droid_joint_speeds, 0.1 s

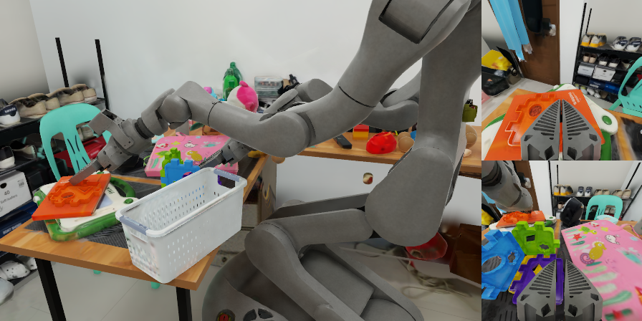R joints -70 -6 -45 -104 40 -53 -40, 568 142 39, 72 32 -61, 41 -91 1, 19. L joints 56 1 -6 -74 -21 42 41, 756 416 65, 66 48 -58, 59 -81 0, 2. Camera -112 841 489, 55 -73 -40, -80 -60 -1

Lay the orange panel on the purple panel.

[-0.02, -0.01, 0.03, -0.08, 0.03, -0.06, -0.03, 0.83, 0.01, 0.00, 0.00, -0.07, -0.02, 0.07, 0.01, 1.00]
